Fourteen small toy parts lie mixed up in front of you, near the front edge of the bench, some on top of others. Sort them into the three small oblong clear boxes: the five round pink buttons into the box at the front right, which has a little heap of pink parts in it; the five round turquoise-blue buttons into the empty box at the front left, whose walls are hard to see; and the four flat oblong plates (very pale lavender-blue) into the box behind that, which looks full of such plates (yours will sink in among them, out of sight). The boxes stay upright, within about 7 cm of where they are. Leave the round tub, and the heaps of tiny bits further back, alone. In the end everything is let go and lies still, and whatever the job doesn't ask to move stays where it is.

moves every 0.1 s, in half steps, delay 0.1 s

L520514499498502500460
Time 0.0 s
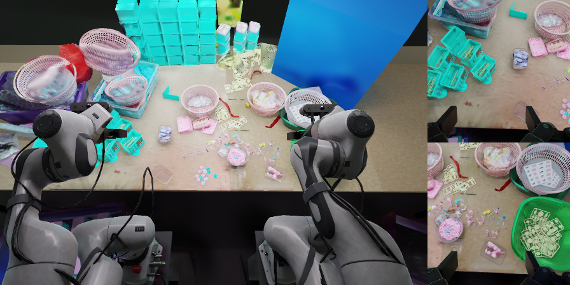C559 R582695369498589546600501503088e568647220 L401691372501587548600498501089e420646221

L540530499496504502460
L564546500492508501460
L582556501492508501460
L590558502492508499466
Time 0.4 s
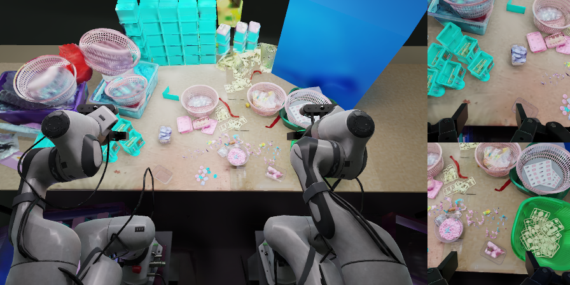C559 R582695369498589546600501503088e568647220 L405695371501589546600500498061e420646221

L570544504494506500475
L570544504494506500485
L572546505494506500495
L584552505494508500500
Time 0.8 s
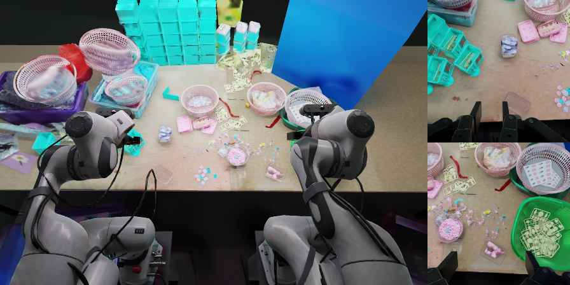C559 R582695369498589546600501503088e568647220 L414702370502591541600501494031e418645223

L572544505496506500500
L574546505494506500500
L576548505494506500500
L584554503492508499500
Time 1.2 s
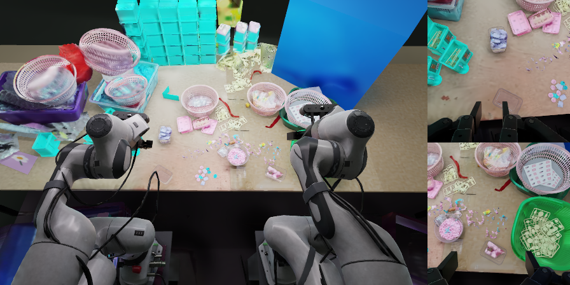C559 R582695369498589546600501503088e568647220 L425710370502593537599502489031e416641226

L570546504494506498500
L572548505492506497500
L576550505492506497500
L586556503492508499500
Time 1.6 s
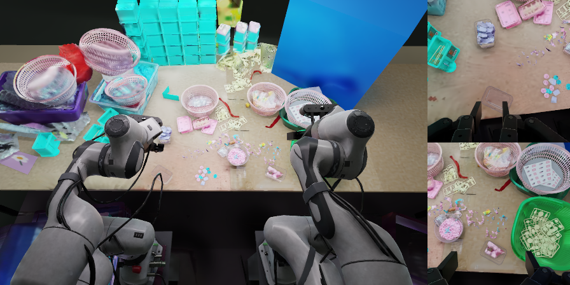C559 R582695369498589546600501503088e568647220 L434717370503594533599502485031e414637231

L572546503494506500500
L574548503492506499500
L578550503492506499500
L588552504490508499500
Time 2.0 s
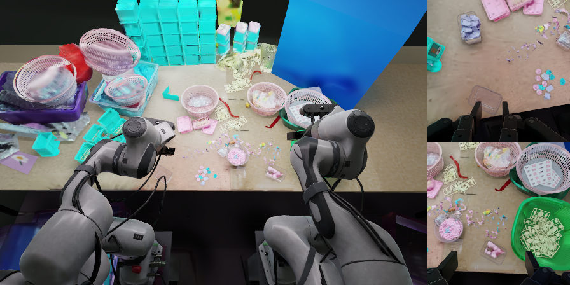C559 R582695369498589546600501503088e568647220 L444725370503596529598503480031e414632238

L576542505492506499500
L580542507492506497500
L584546507490506497500
L592552506490508499500
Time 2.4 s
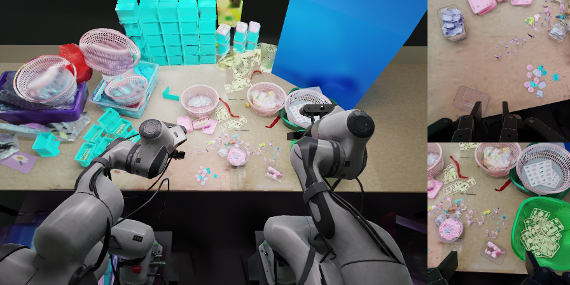C559 R582695369498589546600501503088e568647220 L453732369502597525597504476031e416627247

L578542507490506499500
L582544507490506499500
L586546507490506497500
L594552506490508497500
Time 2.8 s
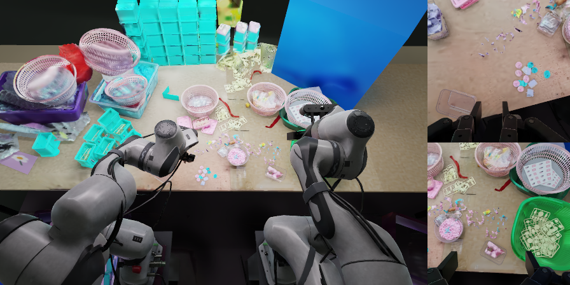C559 R582695369498589546600501503088e568647220 L463739369502598520596504471031e419622258

L580544505492506497500
L582548505490506499500
L582550507490506499500
L590554508490508501500
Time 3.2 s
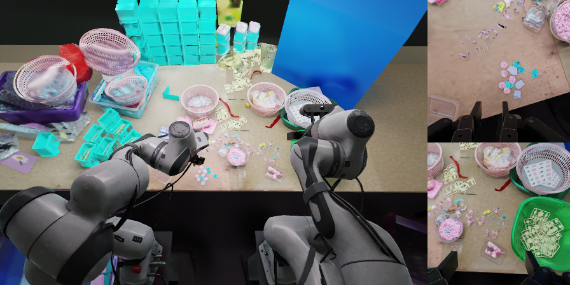C559 R582695369498589546600501503088e568647220 L473746369503599515594502467031e423620270

L573544511492506501500
L573548513492506501500
L573552515492506501500
L579560515492508501500
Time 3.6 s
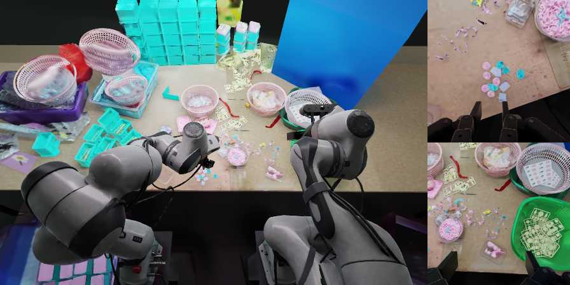C559 R582695369498589546600501503088e568647220 L483753368502599510593502463031e427619283

L567550514494506502500
L561558514492506501500
L553562515494506502500
L549562515494506500500
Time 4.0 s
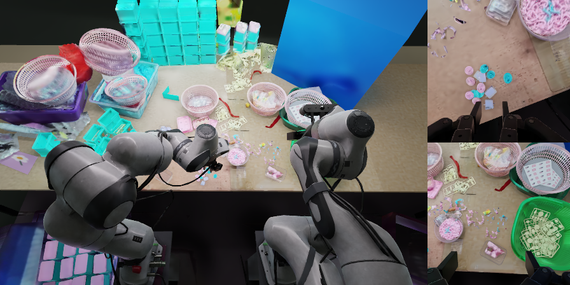C559 R582695369498589546600501503088e568647220 L491762368501600506591502459031e430621297

L545558513494504500500
L539548511496504498500
L531538512496502500500
L523530512
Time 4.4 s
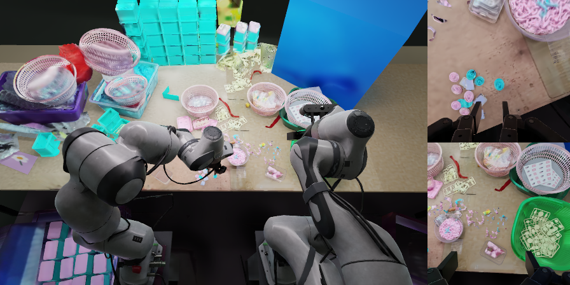C559 R582695369498589546600501503088e568647220 L496770368500600502590501456031e433624308

L517524513500502500500
L511520513
L509520513
L507518512502502500500
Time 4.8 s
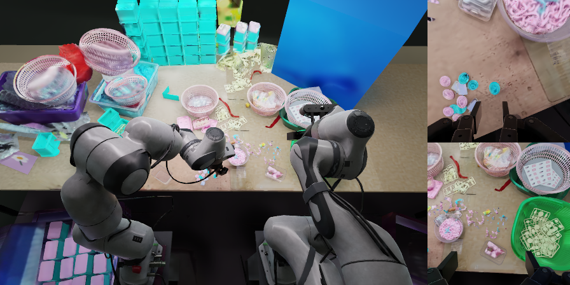C559 R582695369498589546600501503088e568647220 L498774368500600500589500455031e434626313

L509518511
L509514511
L509508511
L509504511
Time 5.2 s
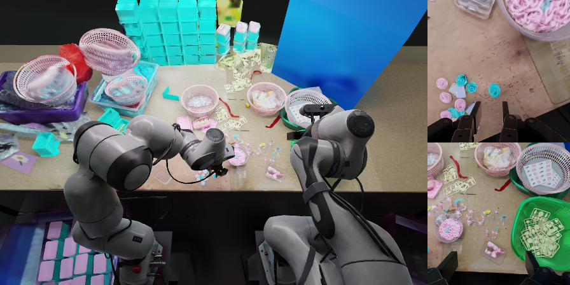C559 R582695369498589546600501503088e568647220 L498777368500600499589500454031e434628316

L509500511
L509498511
L507498508
L504498506
